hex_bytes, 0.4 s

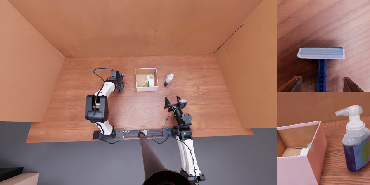R 248 726 212, -21 13 97, 96 21 18, 91. L -164 861 378, 12 92 37, 96 -1 -29, 37. Camera 894, 0 94 33, 100 0 0

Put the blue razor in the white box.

8008008008008008000007AF7FB8B07F98067F9B8A
